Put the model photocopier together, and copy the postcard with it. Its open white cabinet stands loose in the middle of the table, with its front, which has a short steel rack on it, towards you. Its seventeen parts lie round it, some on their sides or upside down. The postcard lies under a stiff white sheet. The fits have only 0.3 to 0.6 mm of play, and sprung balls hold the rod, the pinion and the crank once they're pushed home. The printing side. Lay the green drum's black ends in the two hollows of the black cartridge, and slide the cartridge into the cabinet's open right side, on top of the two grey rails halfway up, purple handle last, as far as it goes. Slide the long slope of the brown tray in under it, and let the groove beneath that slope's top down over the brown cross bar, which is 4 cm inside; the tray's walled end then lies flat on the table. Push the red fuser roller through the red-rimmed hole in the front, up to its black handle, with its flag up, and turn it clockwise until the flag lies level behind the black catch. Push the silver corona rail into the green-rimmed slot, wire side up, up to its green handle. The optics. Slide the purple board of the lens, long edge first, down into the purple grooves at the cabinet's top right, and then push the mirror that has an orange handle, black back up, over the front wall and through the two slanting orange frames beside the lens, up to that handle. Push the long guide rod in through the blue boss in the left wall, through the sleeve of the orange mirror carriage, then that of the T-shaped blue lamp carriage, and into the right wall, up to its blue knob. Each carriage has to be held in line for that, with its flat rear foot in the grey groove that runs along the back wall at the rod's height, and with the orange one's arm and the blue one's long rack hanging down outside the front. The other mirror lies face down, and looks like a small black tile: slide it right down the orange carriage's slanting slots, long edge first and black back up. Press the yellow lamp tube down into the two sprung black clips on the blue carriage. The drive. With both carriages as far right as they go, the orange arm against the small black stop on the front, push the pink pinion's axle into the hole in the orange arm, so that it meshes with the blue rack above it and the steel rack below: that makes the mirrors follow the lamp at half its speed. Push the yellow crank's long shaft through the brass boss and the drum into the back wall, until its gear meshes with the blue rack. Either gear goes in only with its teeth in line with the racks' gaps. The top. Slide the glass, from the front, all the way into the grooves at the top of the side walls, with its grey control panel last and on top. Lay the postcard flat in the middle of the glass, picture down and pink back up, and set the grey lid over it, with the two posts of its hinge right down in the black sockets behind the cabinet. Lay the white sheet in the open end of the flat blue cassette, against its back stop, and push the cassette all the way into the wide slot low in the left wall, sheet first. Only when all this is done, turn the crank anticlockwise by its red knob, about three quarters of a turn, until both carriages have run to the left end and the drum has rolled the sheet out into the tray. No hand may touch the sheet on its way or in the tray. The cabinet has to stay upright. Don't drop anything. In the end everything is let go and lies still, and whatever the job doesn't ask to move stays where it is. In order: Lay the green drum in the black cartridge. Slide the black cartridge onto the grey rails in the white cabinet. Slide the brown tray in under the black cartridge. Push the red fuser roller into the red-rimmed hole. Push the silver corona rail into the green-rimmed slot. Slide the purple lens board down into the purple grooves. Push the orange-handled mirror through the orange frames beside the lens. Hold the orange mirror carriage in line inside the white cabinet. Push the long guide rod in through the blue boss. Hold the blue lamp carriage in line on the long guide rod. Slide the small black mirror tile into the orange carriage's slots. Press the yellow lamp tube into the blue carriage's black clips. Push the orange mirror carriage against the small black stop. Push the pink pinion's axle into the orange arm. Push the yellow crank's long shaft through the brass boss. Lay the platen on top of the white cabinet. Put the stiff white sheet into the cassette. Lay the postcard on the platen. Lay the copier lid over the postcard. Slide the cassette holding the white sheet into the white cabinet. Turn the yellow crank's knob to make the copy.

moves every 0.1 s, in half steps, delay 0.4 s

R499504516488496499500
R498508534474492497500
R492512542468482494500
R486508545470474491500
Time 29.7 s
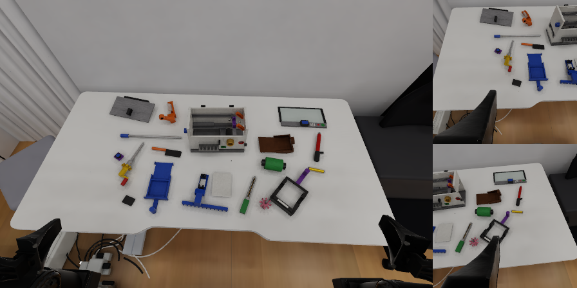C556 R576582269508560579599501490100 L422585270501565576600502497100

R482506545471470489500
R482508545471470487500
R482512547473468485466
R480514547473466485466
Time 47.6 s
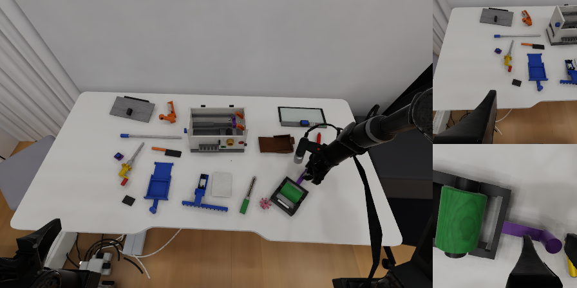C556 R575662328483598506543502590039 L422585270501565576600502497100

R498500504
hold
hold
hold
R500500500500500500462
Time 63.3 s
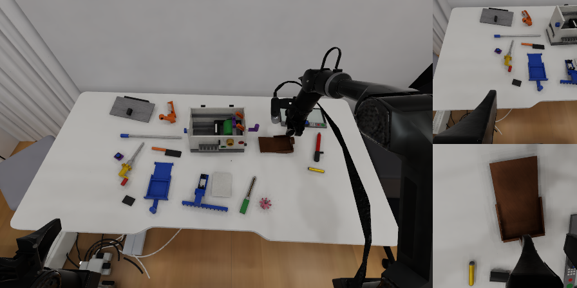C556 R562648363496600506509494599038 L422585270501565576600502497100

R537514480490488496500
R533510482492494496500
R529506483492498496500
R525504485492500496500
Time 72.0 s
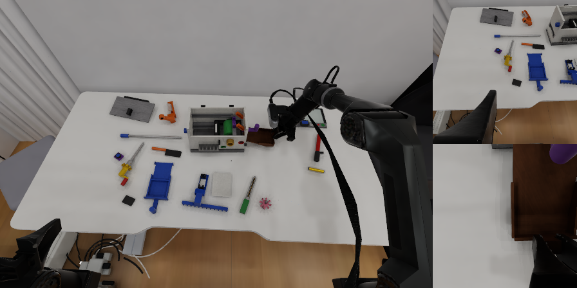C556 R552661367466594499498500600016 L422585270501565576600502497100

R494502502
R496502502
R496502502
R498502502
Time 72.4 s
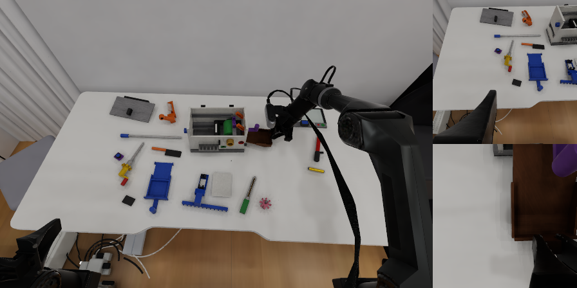C556 R550661366466594498498501600016 L422585270501565576600502497100

R498502502
hold
hold
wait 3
R498504498
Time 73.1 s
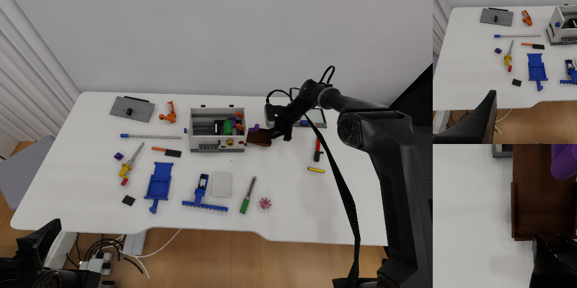C556 R550661367466594499498500600016 L422585270501565576600502497100

R496506496
R496506496
R498504496
hold
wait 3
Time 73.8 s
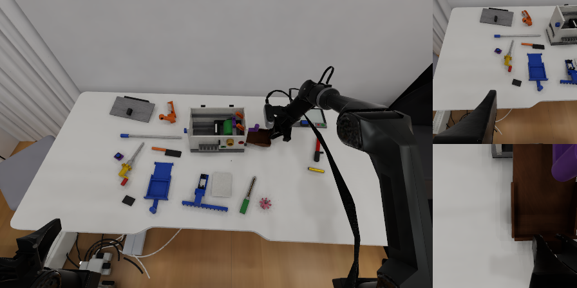C556 R549662367466594499498500600016 L422585270501565576600502497100

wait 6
R496500500
R490498498
R486498499
R484498501
R484496501
R486496503
R488496505
R488496503
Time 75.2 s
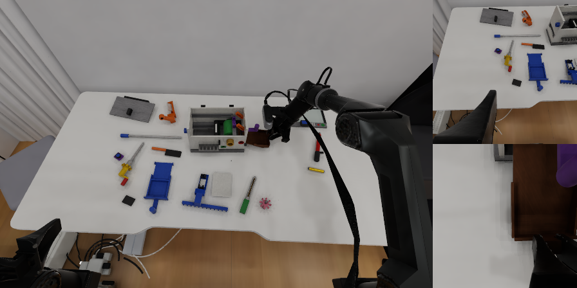C556 R548662366466594499498500600016 L422585270501565576600502497100

R488496505
R490496504
R488496503
R488496503
R490496502
R500496504
R506496504
R506496504
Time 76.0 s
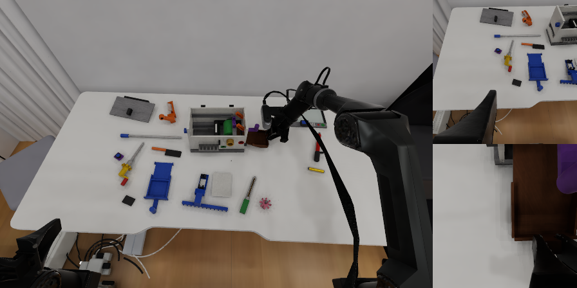C556 R546662366466594499498501600016 L422585270501565576600502497100

R506498502
R506498502
R504500500
R506500500
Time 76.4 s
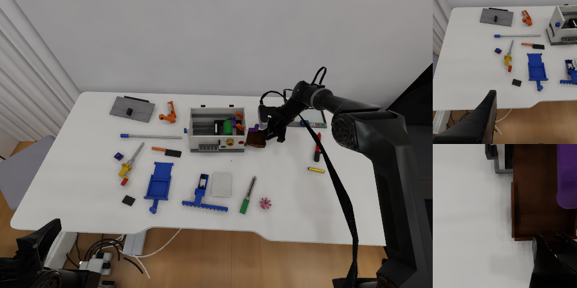C556 R545662366466594499498501600016 L422585270501565576600502497100

R504500500
hold
hold
hold
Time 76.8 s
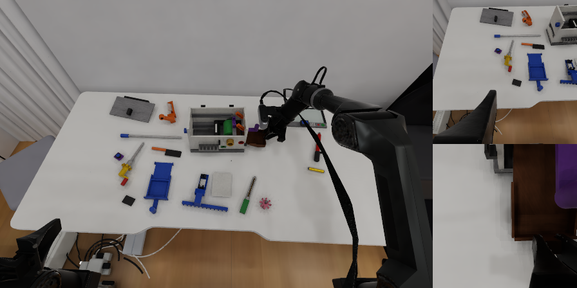C556 R545662366466594499498500600016 L422585270501565576600502497100

hold
R498500498
R496500496
R492502496
R488502497
R482500497
R480502497
R482502499
R486500499
R490500500
R492502500
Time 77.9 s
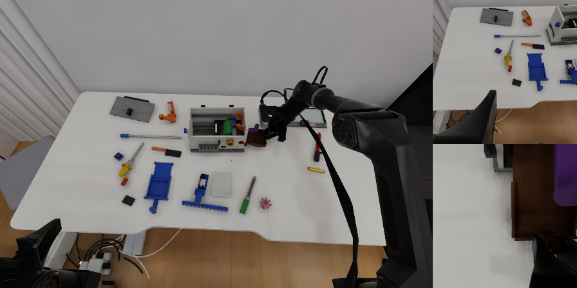C556 R545661366466594499498500600016 L422585270501565576600502497100

R494502500
R494502500
R494502500
R496502500
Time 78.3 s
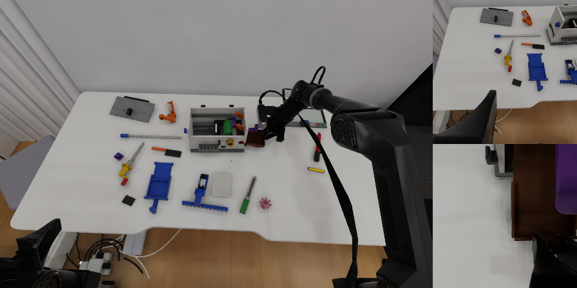C556 R544661366466594499498500600016 L422585270501565576600502497100

hold
hold
hold
R502504502
R502508502
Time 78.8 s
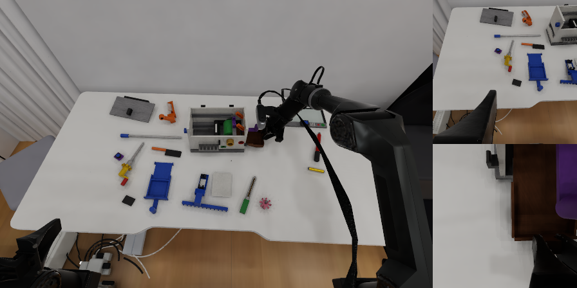C556 R543661366466594499498500600016 L422585270501565576600502497100

R504510502
R504514502
R504512502
R502508502
R502506500
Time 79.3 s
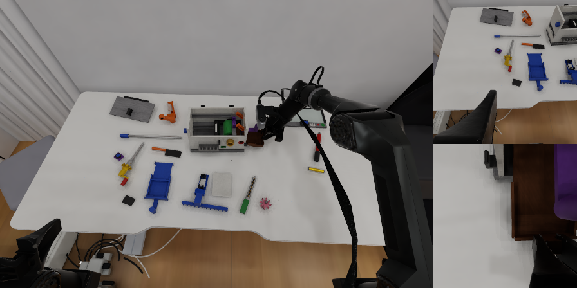C556 R543662366466594499498500600016 L422585270501565576600502497100

R502506500
R502506500
R502504500
R502504500
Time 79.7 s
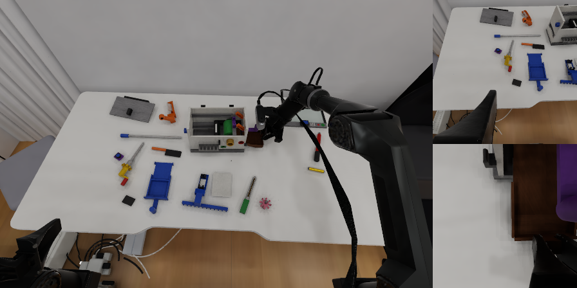C556 R542663366466594499498500600016 L422585270501565576600502497100

R502504500
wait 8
R500502496
R496502492
R496502494
R496502492
R496502492
R496502492
R496500492
R496502490
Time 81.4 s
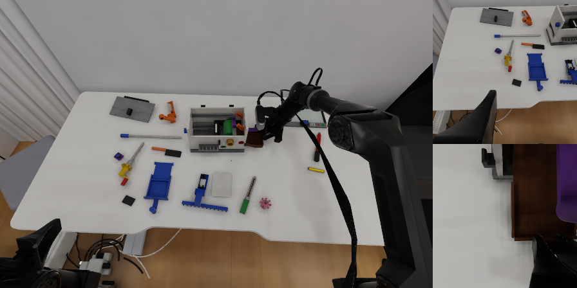C556 R542663366466594499498500600016 L422585270501565576600502497100

R496502492
R498500494
hold
hold
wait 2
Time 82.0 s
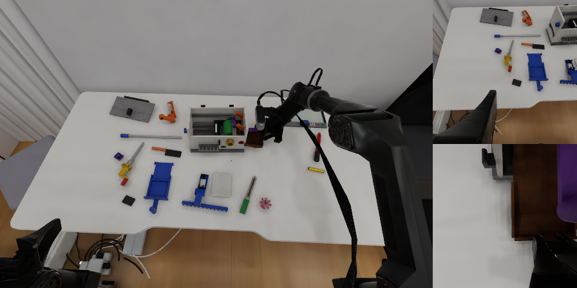C556 R542663366466594500498500600016 L422585270501565576600502497100

R500500500
R500500502
R500498502500500500514
R500498502500500500509
R500498502500500500506
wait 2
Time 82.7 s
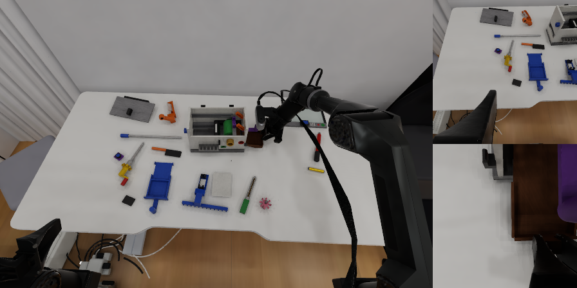C556 R542663366466594500499500600018 L422585270501565576600502497100

hold
hold
hold
R508468502
R516438499
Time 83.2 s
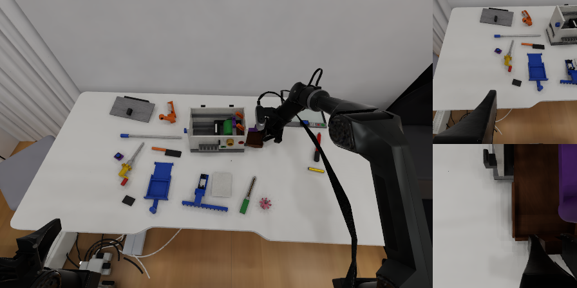C556 R542663366466594500498500600025 L422585270501565576600502497100

R524430495502510498500
R534438490500524494500
R539470486500538492515
R541494488502546490515
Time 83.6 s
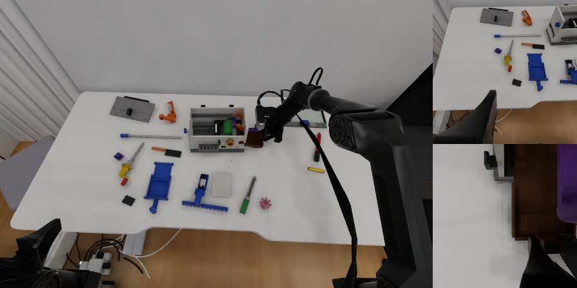C556 R542659366466594499497500600025 L422585270501565576600502497100

R542504490506550490507
R542506490508550490500
R542504492512550491500
R544504494514550491500
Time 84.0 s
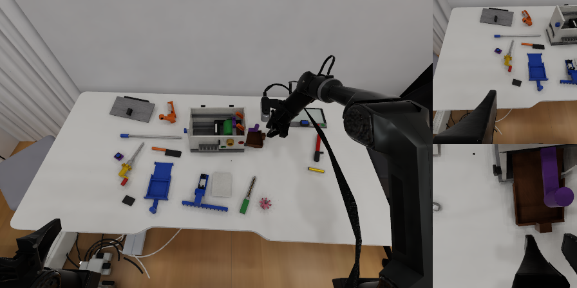C556 R546652363469595502513501599039 L422585270501565576600502497100

R544504492514550493500
R546502492516550493500
R546502492518550495500
R546502492518550497500
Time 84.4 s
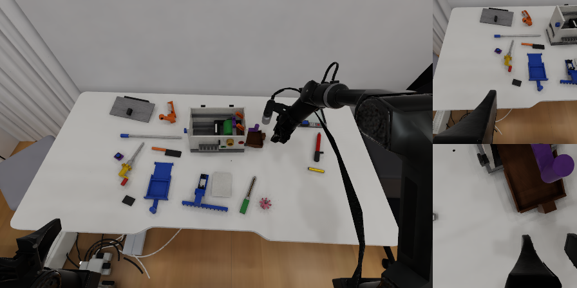C556 R551653360476596511535498594039 L422585270501565576600502497100

R546502492520550499500
R546500490520550499500
R548500490522550501500
R546500490524548503500
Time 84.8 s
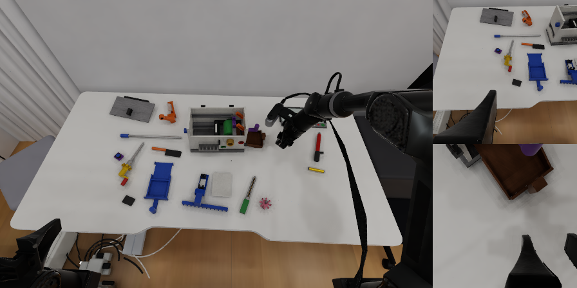C556 R557654357484596522559491580039 L422585270501565576600502497100

R548500490524546503500
R548498490526548505500
R550498490526550507500
R549498488528548507500
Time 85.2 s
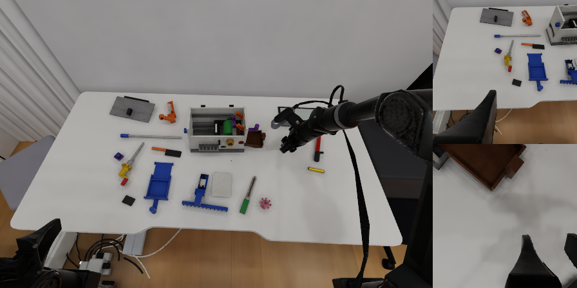C556 R563656354492594534578485561039 L422585270501565576600502497100

R547498488528544509500
R547496486528544509500
R547496486531544511500
R547500484531542513500
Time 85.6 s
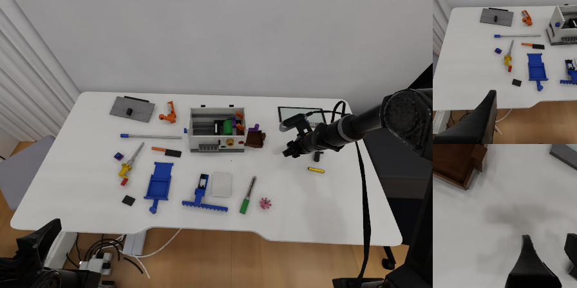C556 R569657350501589545591481537039 L422585270501565576600502497100

R549504482531542515500
R547504480529540517500
R533502486521526511500
R529500487519522511500
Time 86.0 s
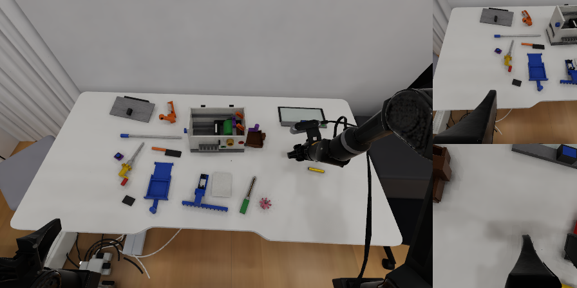C556 R576657347510581557598483508039 L422585270501565576600502497100

R527500487518520509500
R529502485519522511500
R523500489514516507500
R520500491512512505500
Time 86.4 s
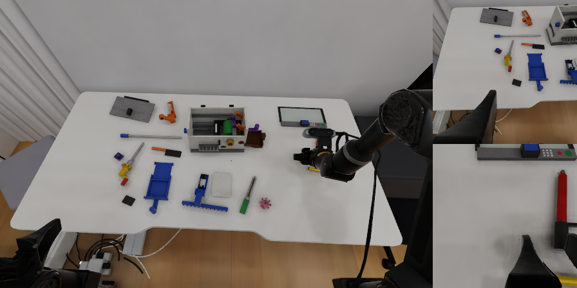C556 R581658345515576564599490489039 L422585270501565576600502497100

R518500489512512505500
R519500487514514507500
R521500485514514509500
R521500487514514509500
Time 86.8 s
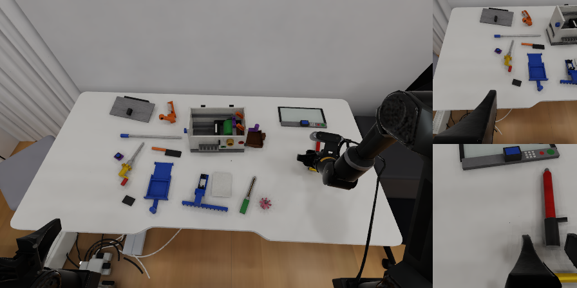C556 R585659344518571568597497478039 L422585270501565576600502497100

R516498489510510506500
R510498492506504502500
R506498494
R506498494
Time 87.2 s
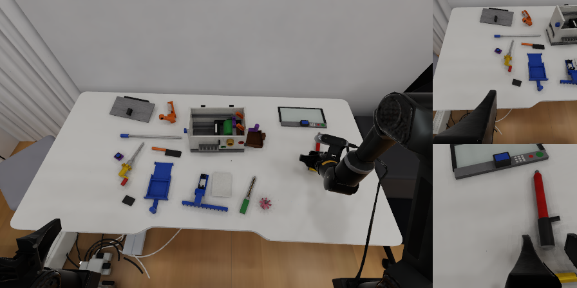C556 R587659343520568571596502471039 L422585270501565576600502497100

R506498494
R506498494
R504498496
hold
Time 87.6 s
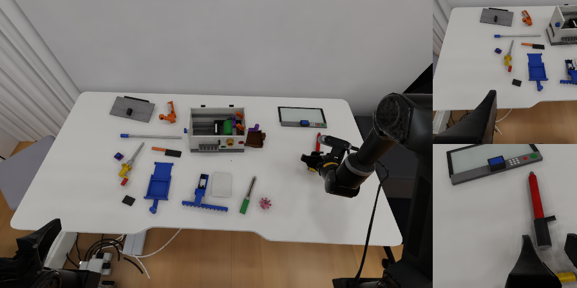C556 R588659342520566572595505469039 L422585270501565576600502497100

hold
hold
hold
R504514508
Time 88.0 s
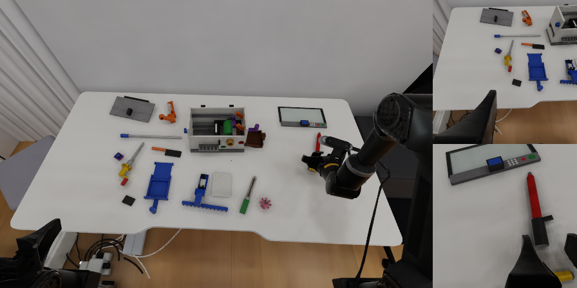C556 R588659342521566573595505469039 L422585270501565576600502497100

R507524514498502500500
R509528518
R507518522
R505516520
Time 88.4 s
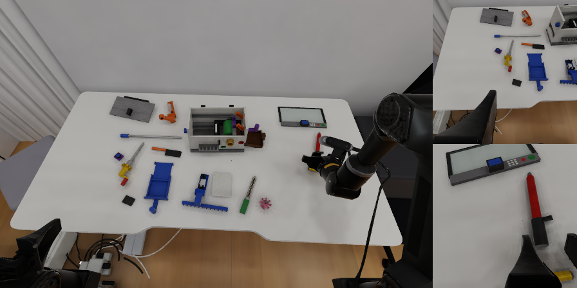C556 R589659341521566572595505469039 L422585270501565576600502497100

R503516518
R501516516
R503516516
R503516516
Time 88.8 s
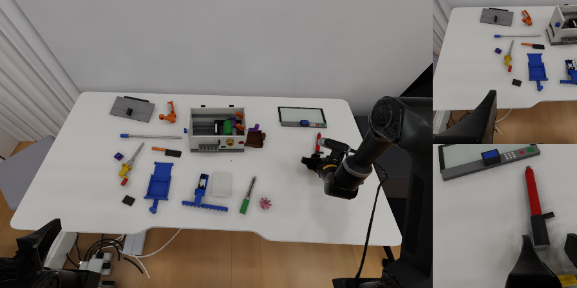C556 R590663343521566572595505468039 L422585270501565576600502497100

R503514516
R501508514
R498504510
R498502508
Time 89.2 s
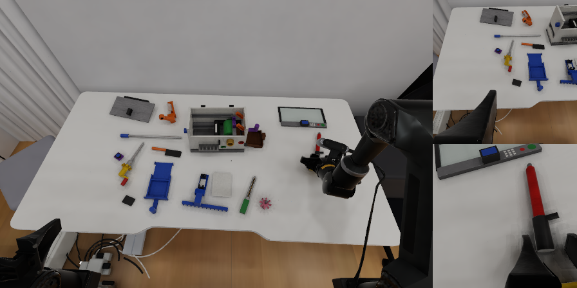C556 R590666344521566572594505467039 L422585270501565576600502497100

R498502508
R498500508
R498500508
R498500506
